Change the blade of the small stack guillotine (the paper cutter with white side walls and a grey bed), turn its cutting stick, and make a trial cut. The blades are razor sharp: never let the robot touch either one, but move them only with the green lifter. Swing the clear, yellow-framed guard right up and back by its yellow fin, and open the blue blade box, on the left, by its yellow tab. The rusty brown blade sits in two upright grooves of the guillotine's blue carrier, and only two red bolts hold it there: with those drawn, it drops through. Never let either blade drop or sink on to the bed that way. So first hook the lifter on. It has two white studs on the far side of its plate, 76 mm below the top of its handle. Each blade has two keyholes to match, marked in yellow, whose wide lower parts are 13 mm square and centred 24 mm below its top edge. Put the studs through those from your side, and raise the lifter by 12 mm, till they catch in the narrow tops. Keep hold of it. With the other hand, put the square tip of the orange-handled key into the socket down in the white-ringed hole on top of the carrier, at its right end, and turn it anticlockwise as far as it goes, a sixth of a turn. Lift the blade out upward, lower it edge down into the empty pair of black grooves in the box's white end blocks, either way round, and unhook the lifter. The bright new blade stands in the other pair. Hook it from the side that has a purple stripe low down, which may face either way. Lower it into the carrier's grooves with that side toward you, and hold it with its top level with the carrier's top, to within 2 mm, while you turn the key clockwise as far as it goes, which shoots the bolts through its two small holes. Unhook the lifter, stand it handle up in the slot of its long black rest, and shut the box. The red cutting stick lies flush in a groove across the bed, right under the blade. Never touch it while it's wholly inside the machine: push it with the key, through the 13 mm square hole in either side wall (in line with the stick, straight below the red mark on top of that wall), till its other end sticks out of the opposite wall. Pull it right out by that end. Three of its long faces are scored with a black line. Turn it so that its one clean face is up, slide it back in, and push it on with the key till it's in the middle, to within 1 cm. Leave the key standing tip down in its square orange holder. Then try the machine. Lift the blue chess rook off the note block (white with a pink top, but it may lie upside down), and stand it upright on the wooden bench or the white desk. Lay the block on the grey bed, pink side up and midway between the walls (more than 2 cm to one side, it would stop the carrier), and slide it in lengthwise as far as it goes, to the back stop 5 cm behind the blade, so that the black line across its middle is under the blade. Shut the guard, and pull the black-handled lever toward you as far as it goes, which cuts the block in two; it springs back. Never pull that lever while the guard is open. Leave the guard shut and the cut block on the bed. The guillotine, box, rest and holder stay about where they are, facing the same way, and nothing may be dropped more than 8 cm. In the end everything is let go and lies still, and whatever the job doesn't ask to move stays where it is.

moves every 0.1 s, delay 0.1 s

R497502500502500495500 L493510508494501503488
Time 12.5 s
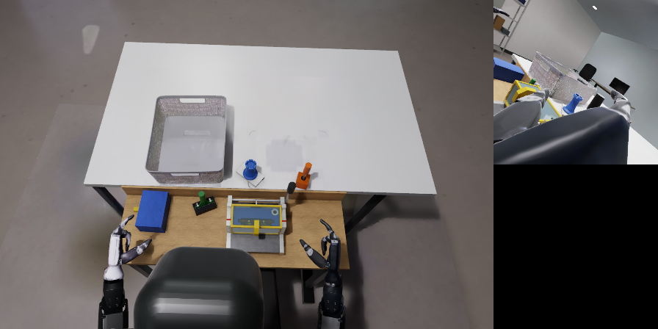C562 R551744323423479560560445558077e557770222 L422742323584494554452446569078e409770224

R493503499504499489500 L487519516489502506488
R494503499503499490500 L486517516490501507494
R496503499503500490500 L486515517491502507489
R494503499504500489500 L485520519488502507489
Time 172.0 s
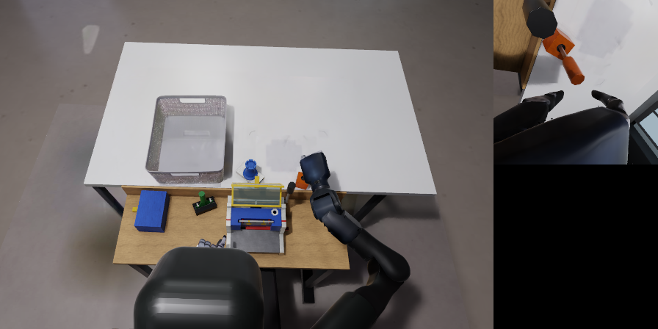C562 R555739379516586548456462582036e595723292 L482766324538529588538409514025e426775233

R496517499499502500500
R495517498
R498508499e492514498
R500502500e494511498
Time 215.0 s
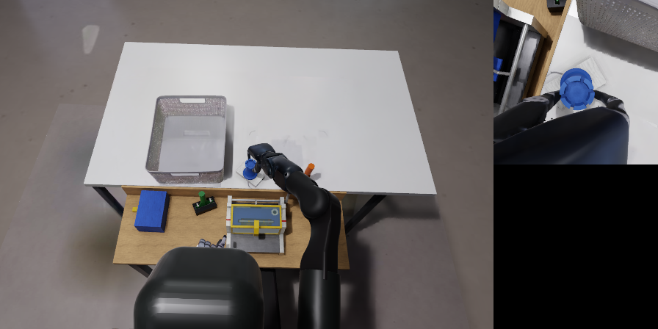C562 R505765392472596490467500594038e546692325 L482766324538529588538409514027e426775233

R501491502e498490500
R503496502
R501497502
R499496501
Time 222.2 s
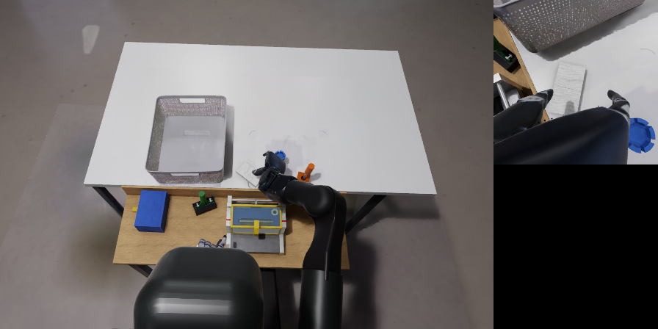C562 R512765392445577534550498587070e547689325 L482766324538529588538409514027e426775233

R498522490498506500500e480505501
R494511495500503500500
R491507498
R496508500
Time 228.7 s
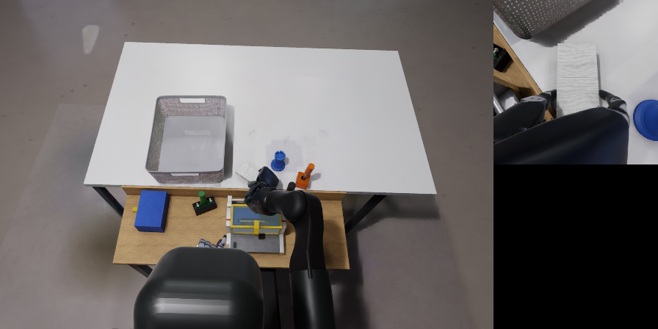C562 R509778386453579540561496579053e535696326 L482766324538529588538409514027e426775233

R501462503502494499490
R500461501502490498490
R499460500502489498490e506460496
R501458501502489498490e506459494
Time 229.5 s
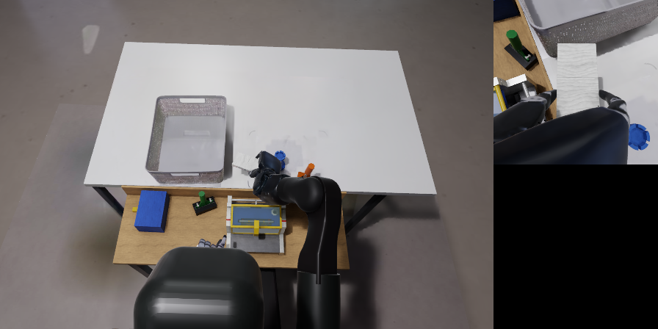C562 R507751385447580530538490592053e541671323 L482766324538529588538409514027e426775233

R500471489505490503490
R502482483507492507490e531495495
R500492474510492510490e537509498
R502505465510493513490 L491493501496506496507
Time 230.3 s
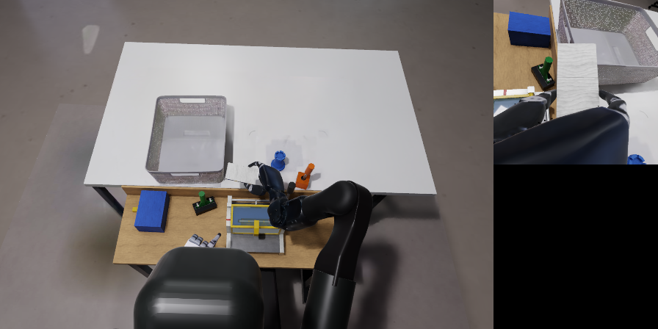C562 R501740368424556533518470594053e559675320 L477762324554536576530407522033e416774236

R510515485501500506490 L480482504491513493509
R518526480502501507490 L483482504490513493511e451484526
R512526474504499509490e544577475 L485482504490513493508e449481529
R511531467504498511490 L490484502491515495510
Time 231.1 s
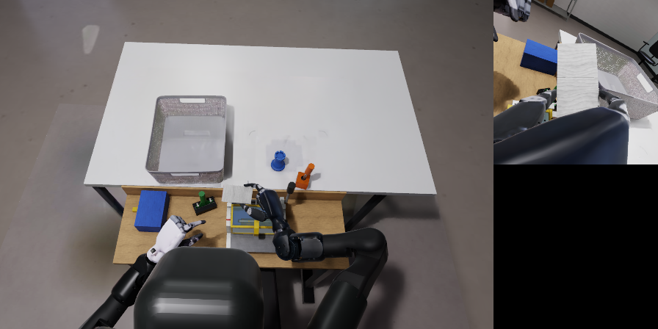C562 R499742351410524535518448583053e584720305 L466748326585536537518412544053e391765252

R498522461509501505490 L504483503491514494509
R497517474504501504490 L503489503495508497506
R497512478504502503490e497536471 L505491502496508497508e489485522
R496503479509503502490e495534471 L505490502493509495508e488484524
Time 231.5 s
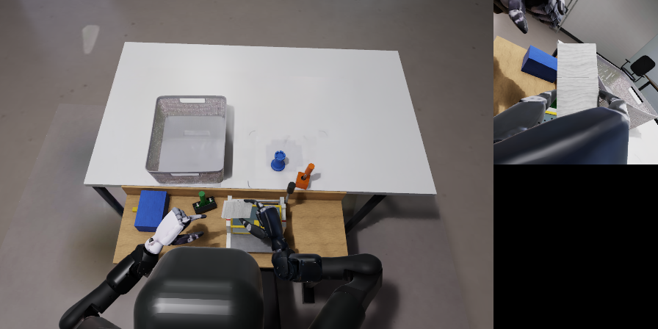C562 R499745340409512540523435573053e585739291 L468742327593531518518416552063e383757263

R495507477507503502490 L505489503494509496505
R495511483 L503492502498505498500
R496505487503501502490 L504495501498504498508
R497500488506501501490e496520478 L504495501496504497508e494489515
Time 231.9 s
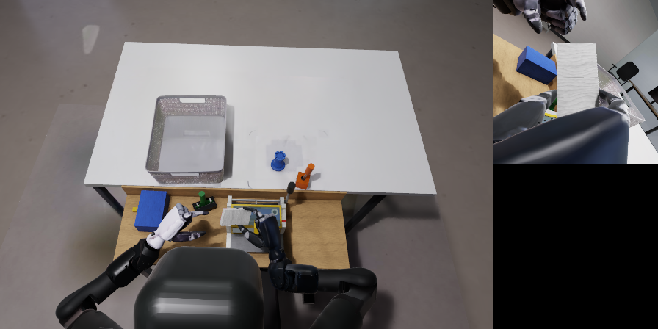C562 R498746335410508543526430567053e583746285 L469739327596527509518418555067e381754269

R497502489504501501490e495521476 L504495501497505498506e493486517
R497508488501501501490 L503495501498504499500
R497506488502501501490 L502495502498503498500
R497502490504501501490 L503496501497504498500
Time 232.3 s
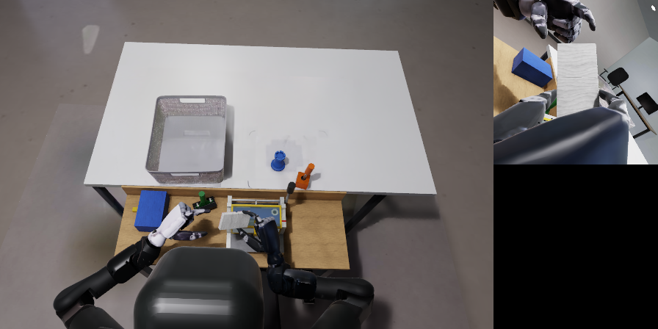C562 R497745331411503545528425561053e582752279 L471737327597524503518421558071e380751273

R496501491504501501490e494516479 L503496501497504498500e497491512
R497502493e494517476 L502497501499502499500e496490511
R498507494 L501498501
R497506494
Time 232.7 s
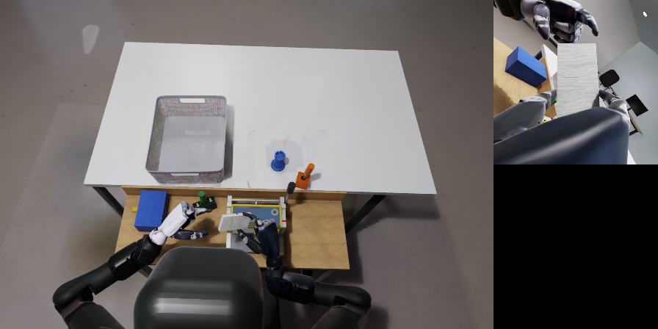C562 R497745330412501547529422556053e580755274 L472736327597522498519422560071e380749276

R498502497
R498500498
R498501499
R498500499
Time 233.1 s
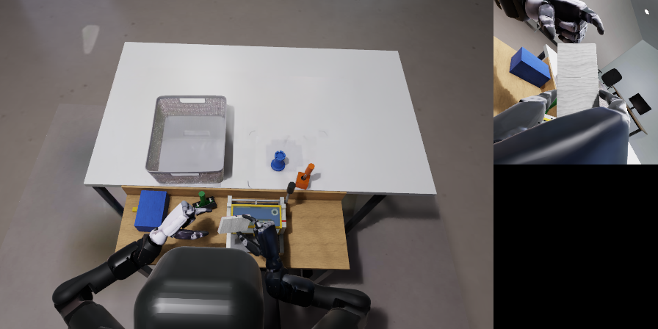C562 R497746329412501547529423557053e580756272 L472736327597522498519422559071e379749276

hold
hold
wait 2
L508503499500501502500
L516505498500501505500
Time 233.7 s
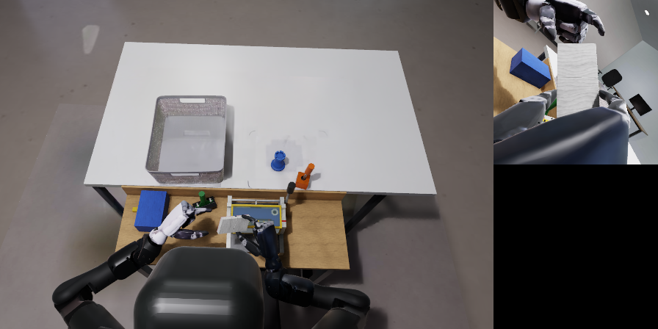C562 R497746329411501546529423557053e579757272 L472736328597523498519422560071e380749277

L517504497500501505500
L516502496501502502500
L513503497
L512503498501501502500e504499509
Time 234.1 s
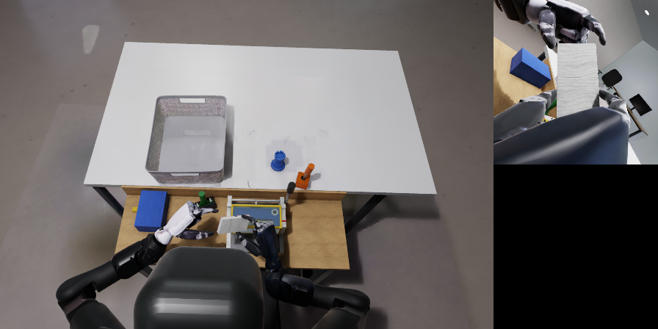C562 R497746329411501546529423557053e579757272 L477738327596527498523423560071e381749279

L509503498e501496509
L508501498
L508501499
L509501499
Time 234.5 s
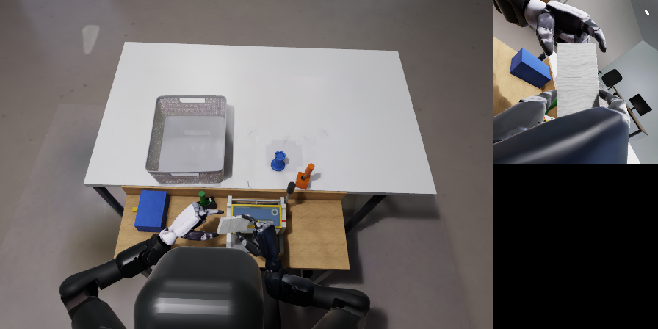C562 R497746329411501546529423557053e579757272 L480739327596529497525424560071e383749281

L509501499
L506501498
L503500498
L502500499
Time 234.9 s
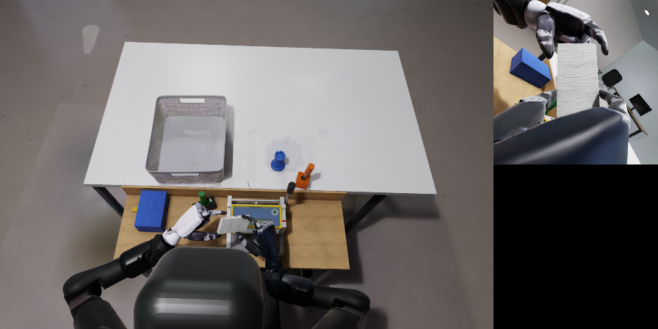C562 R497746329411501546529423557053e579757272 L482739327596529497525424560071e384750282

hold
L502500499
hold
hold
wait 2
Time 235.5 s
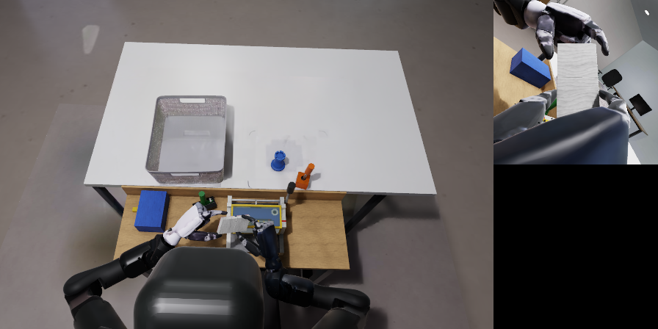C562 R497746329411501546529423557053e579757272 L482739327596529497525423559071e385750282

L501500499
L502500498
L502500498500500500482
L501500499499500500482
L500500499499500500491
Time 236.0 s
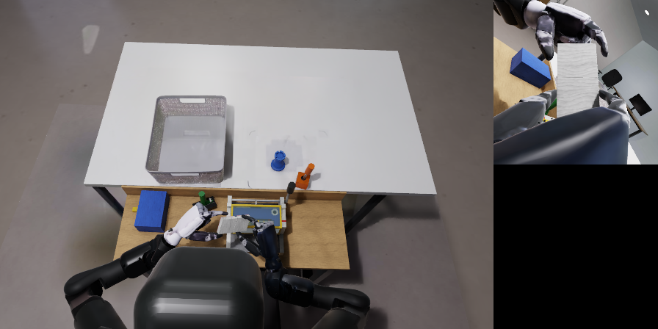C562 R497746329411501546529423557053e579757272 L483739327596529498525423559065e385750282

hold
hold
hold
L500500500500500500460
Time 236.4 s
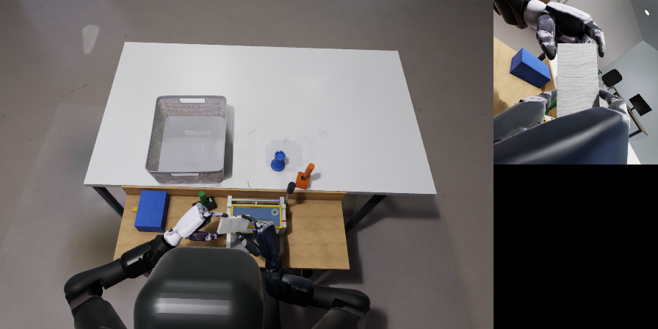C562 R497746329411501546529423557053e579757272 L483739327596529498525423559060e385750282

L500500500500500500460
L500500500500500500460
L500500500500500500460
L500500500500500500460
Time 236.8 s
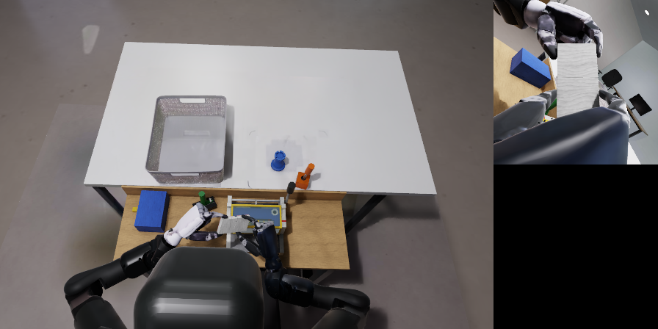C562 R497746329411501546529423557053e579757272 L483739327596529498525423559052e385750282

hold
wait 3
R500500500500500500514
R500500500500500500510
R500500500500500500507
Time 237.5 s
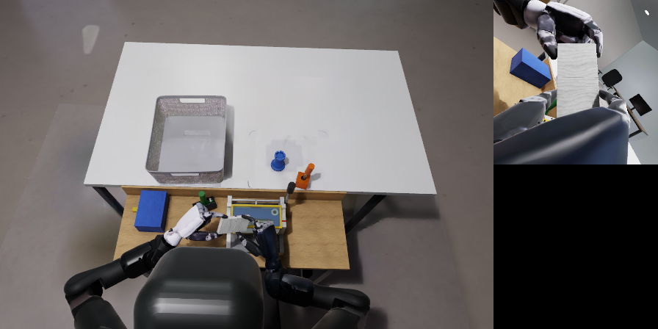C562 R497746329411501546529423557053e579757272 L483739327596529498525423559052e385750282

hold
hold
hold
R500500500500500500516
R500500500500500500515
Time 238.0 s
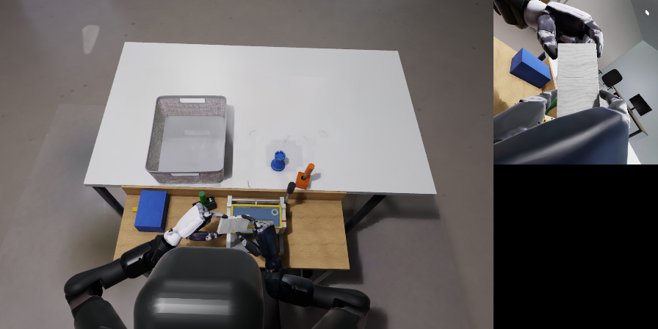C562 R497746329411501546529423557056e579757272 L483739327596529498525423559052e385750282

R500500500500500500509
hold
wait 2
R514500494
R528500488
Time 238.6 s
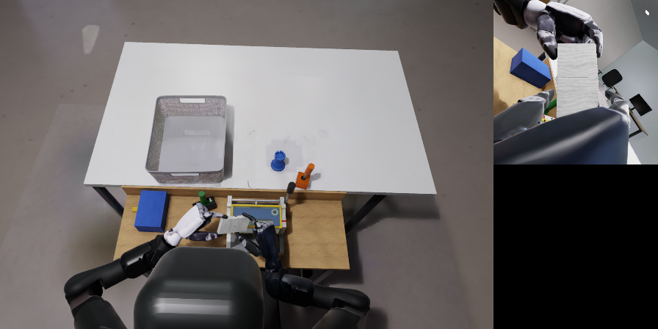C562 R497745328411500545529423557065e581756271 L483739327596529498525423559052e385750282

R527501490
R528501504498501492500e525488481
R530496516498500487500e529481486
R527498513498500488500 Le498495505
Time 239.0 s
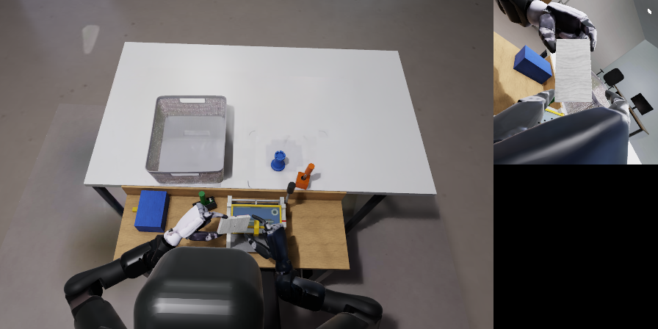C562 R505744328411505546526422558065e587753267 L483739327596529498525423559052e385750282

R525498516497499486495 L499506494507500504490e494493503
R525495523496498482495 L498511488513500509490
R527489528498499479495e528458514 L495514486516499512490
R526487527499499478500e525458514 L495514485516499512490
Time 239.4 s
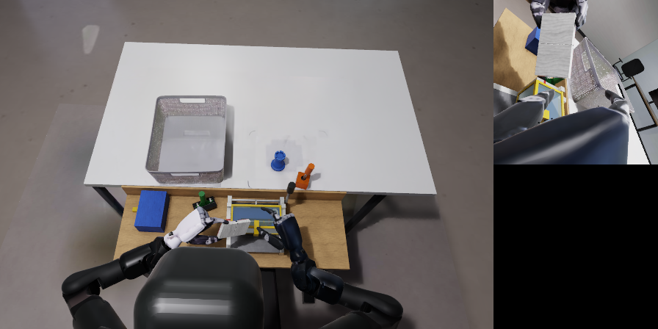C562 R514744334413525542509423564065e597743268 L483742323593537501531419549052e383749282

R523490523497499479500 L495514485515500511490
R522490522497499479500 L496515485515500511490
R521487523499499479495 L496514486516499511490
R520486522499499479495 L497514486516499510490e491492498
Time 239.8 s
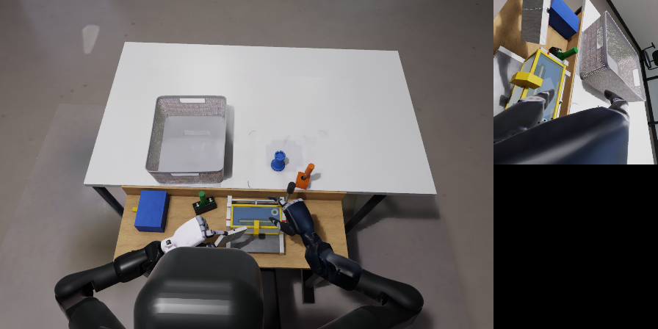C562 R521742342422550537487429569063e604728273 L481748318586550512545416530052e380747280

R519487521498499479495 L498514487515500510490e492492499
R518487520498499479500 L499515486515500512490
R515487518499499483500 L500512489516500511490
R512487515500500486500 L500512488516500511490
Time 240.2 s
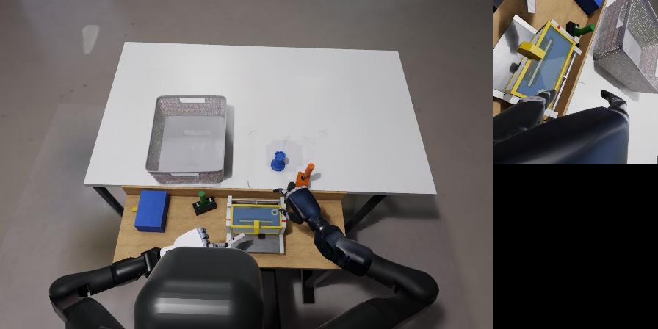C562 R527740348437571531466439572057e607714279 L481754313577558526558419510052e377745279

R511490514499500486500 L501514488515500511490
R511492514498499484500 L502513489515500511490
R512491516498499482495 L504514490515500511490
R512488517499499481495 L505513491516500510490
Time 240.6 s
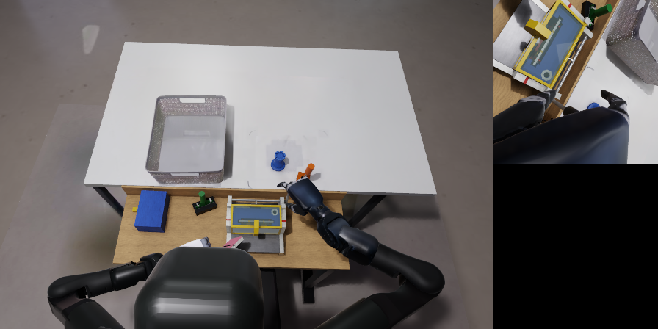C562 R532740352456586524452454575055e607705284 L481761309566562542572431490052e377745278

R512486518499499481500 L506513491515500510490
R511486518499498481500 L507513491515500510490
R509485518499498481500 L509512492515500510490e508511494
R508486517498498481500 L510512493515500510490e509513494
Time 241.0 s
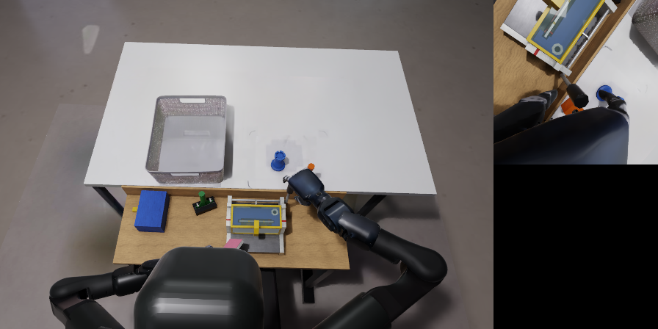C562 R537738357477595519442471576053e604697289 L482766307556561556581445478052e378746277

R504496516499498485500e487492517 L511513493515501510490
R500507516500498488500e487504516 L512512493515501510490
R498512507499499494500 L513513494515500511490
R496509500 L514513494515501510490
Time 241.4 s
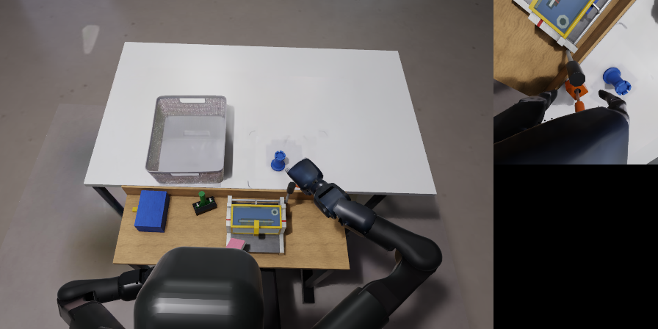C562 R540737363497598518436484575053e601693295 L486772307546554570588465468052e381751276

R498502499 L514512494515501510490
L514513495515501511490
Re500509499 L516514495515501510490
Re500511499 L518514496515501510490
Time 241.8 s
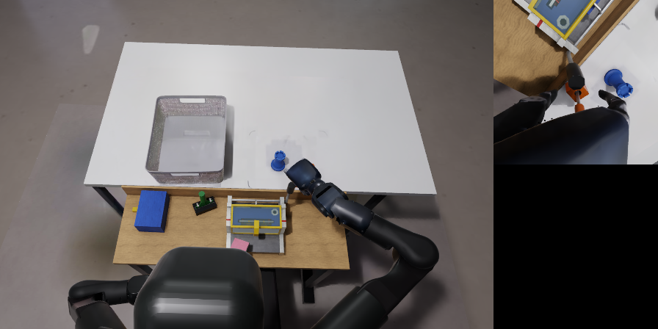C562 R540738363498598518436485575053e600694296 L491778306538541583592491463052e388755277

R500505498 L521517500509498507490
R500505498 L522517503504496503490
L520514503502496501490
R500498501 L516512502
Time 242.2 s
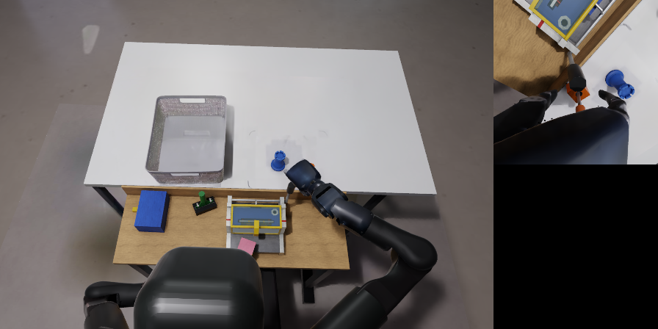C562 R540739363498599517436486575053e600696295 L497783307531536588594500466052e395760277

R501498501e500512499 L513510502500498500490e514504506
Re500513499 L510508502e512502507
R500505498 L509505501500499500490
R500504498 L507503502
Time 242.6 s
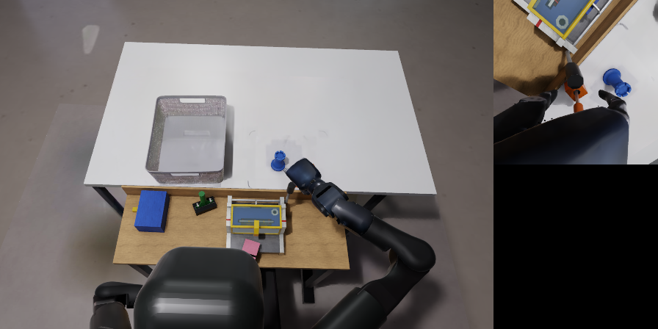C562 R540739363497598517436485575053e600698295 L501788307528536589595502469052e401763277

R500497502 L506503502500499499490
R500497502 L505504502
R500498501e499513499 L506505502500499499490e507500506
Re499514499 L505504502e506499507
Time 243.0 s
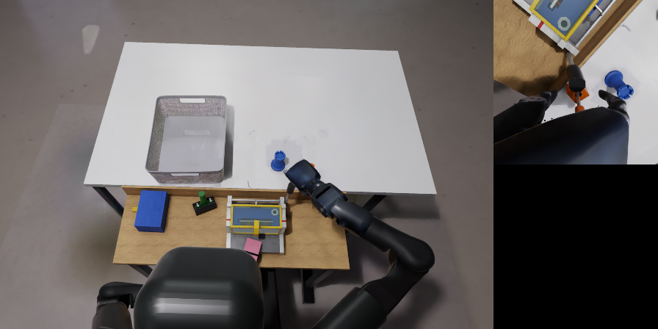C562 R540738363497598517435485575053e600699295 L502789309526536589596501472052e403764278

R500505498 L504502500
R500504498 L502500500
R501497502 L502500499
R501497502 L502500498
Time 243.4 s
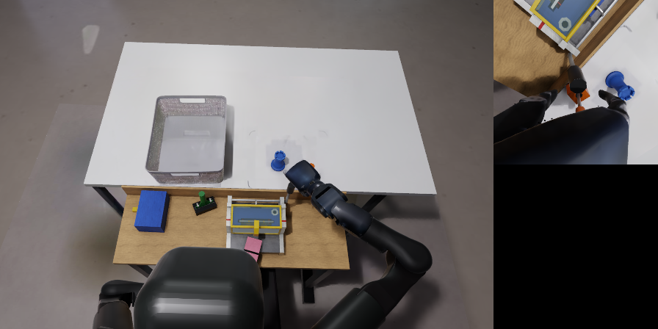C562 R540740362497599516435486575053e600702295 L503790310526536590596501472052e404763279

R500498501 L502499498
L501499498
hold
hold
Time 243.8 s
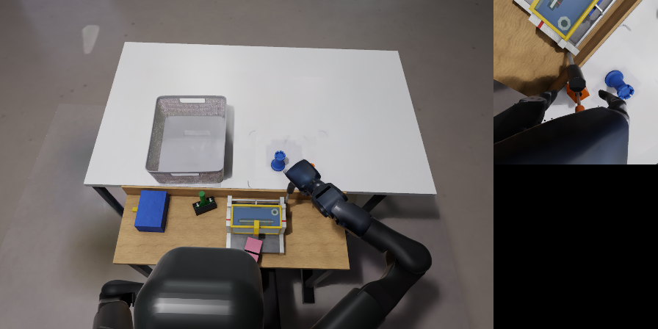C562 R540739363497599517436486575053e600702295 L503790309526536590596501472052e404764279

hold
L501503502500499501490
L503506503499498502490
L504506505499497502490
L504504507499497501490
L503502508
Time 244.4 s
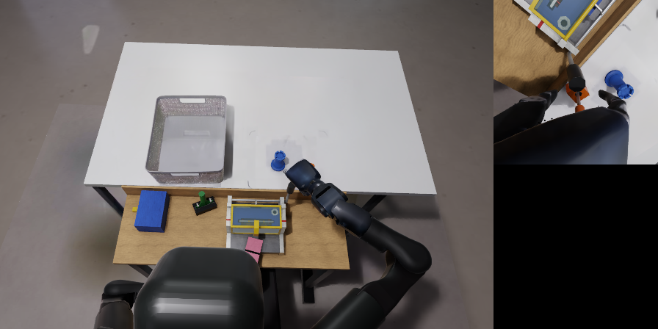C562 R540739363497599517436485575052e600702295 L504792310523537590597502474052e406764279

L502501509500497500490
L501500509
L501500508500497501490e504498508
L501500508e504497509
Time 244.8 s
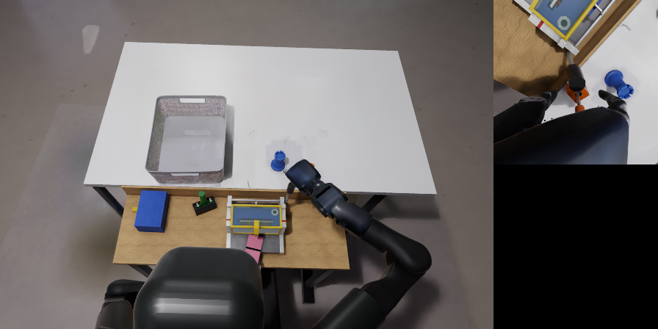C562 R540739363497599517436485575052e600702295 L505792313520538590597502477052e408764280

L502500509501498500490
L502500505
L501500502
hold
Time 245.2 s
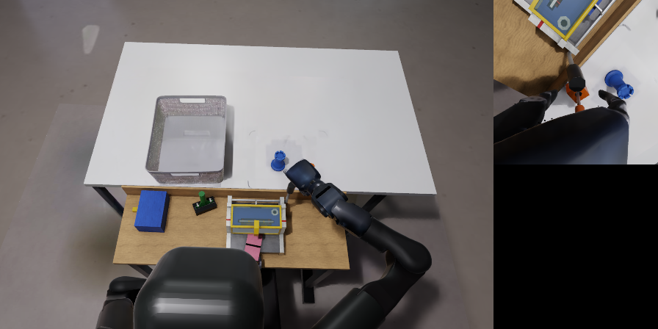C562 R540739363497599517436485575052e600702295 L505792316518537591598502480052e409764281

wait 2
L501501504501499500490
L501502508502498500490
L502502513502497500490
L502501516502496501490
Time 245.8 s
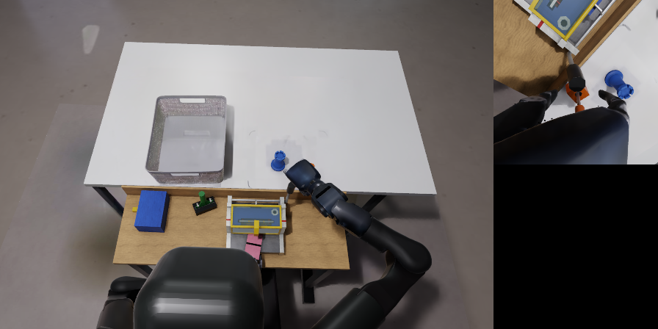C562 R540739363497599517436485575052e600702295 L506793318516536592598502482052e411764282

L503501518501495501490
L503500518500494500490
L504499519500494500490
L504499518500495500490e511498509
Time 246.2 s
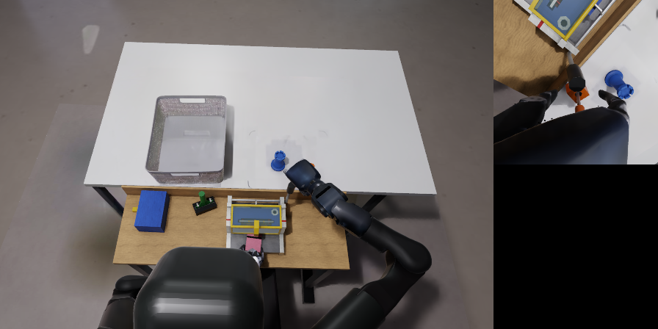C562 R540739363497599517436485575052e600702295 L507793324511535593599502488052e414765283

L503500516500496500490
L501500510
L501499508500498500490
L501500508500497500490
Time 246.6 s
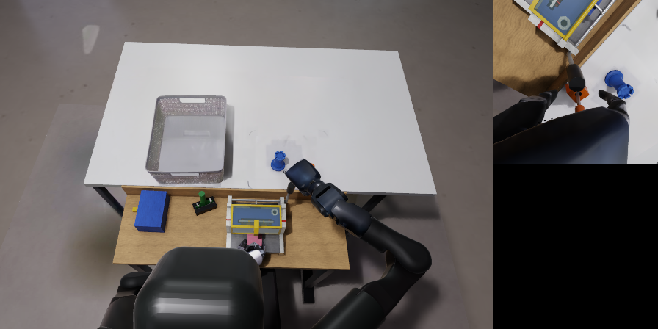C562 R540739363497599517436485575052e600702295 L508793328507535593600502492052e417764285

L501500510500497500490
L501500508
L501500508500498500490
L501500508
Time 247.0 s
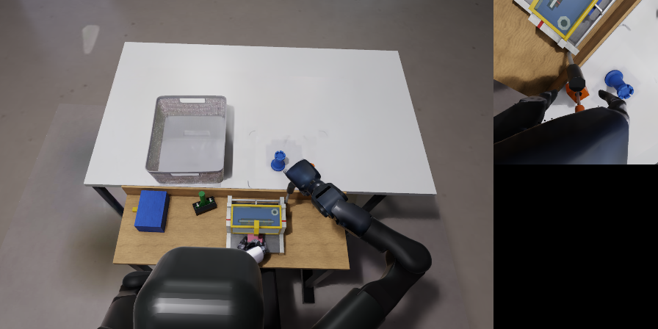C562 R540739363497599517436485575052e600702295 L509793331504535594600502495052e419764285

L501500506500498500490
L500500504
hold
hold
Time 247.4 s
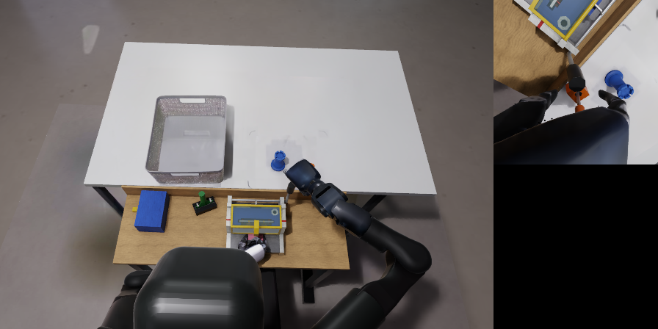C562 R540739363497599517436485575052e600702295 L510793333502535594600502497052e420764286

hold
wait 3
L499500501500500501514
L499500501500500500507
L500499501500500500513
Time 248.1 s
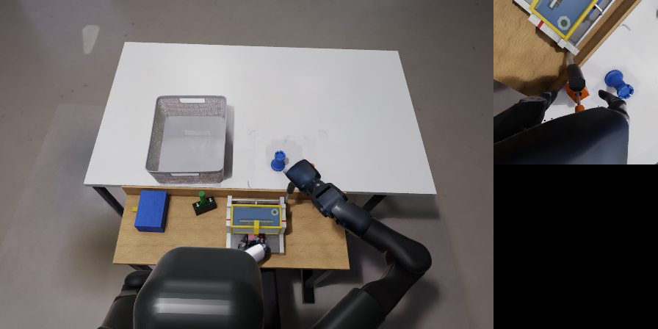C562 R540739363497599517436485575052e600702295 L510793333502535594600502497053e420764286

L500499500500500500509
L500500500500500500505
L501501498
L501501498
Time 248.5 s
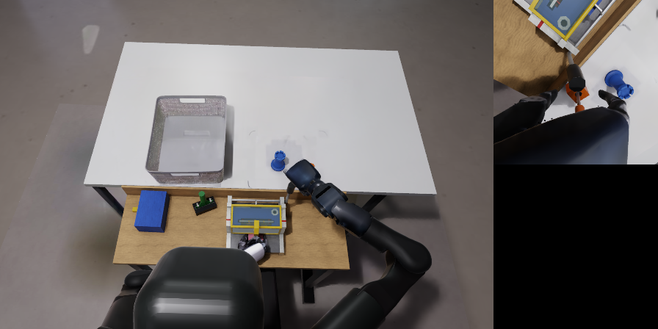C562 R540739363497599517436485575052e600703295 L509792334502535594600502498056e420764286

hold
L499497489
L498494479
R500513502e497518499 L492489473
R500527504e495528499 L484488473
R498535500497500501500 L474484481
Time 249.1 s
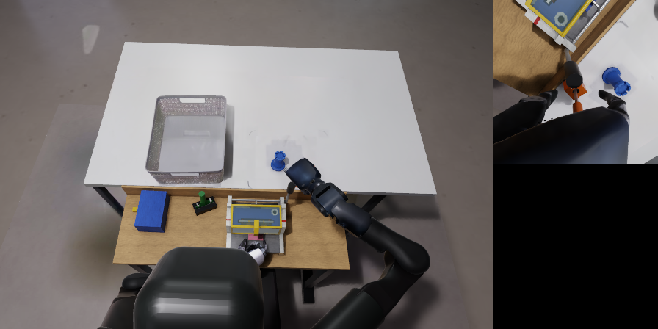C562 R540740364498598520435484575052e599705295 L508789327502535594600501498056e417765284

R497530498496500501500 L468483487499500500500
R497517500 L470485492498499501500
R498508501 L468488495495498500500
R498503501e497512498 L468488496494498499500
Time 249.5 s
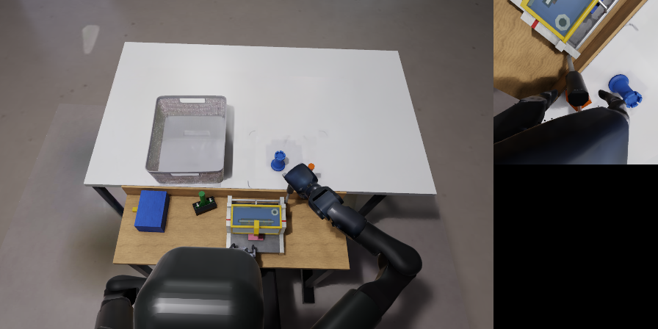C562 R540749364497599516436486575052e598711295 L497783322502537593600502498056e406762282

Re498513498 L468489498494498500500
R499504498 L479494499497499500500e480487504
R499506497499499500474 L483494501497499500494e484488506
R500502499500500500474 L484495501496499500494
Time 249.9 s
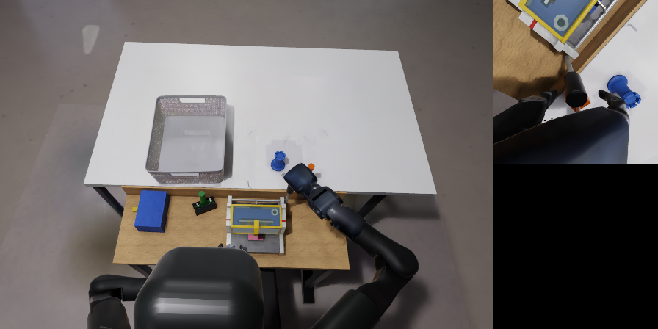C562 R539749365497599517436485575045e597714294 L487780321500544590600501500056e397758282

R500500500500500500489 L484493501497499500500
Re497511498 L486495501498499500500
Re497513498 L489496501498499500500
R498503499 L491497501
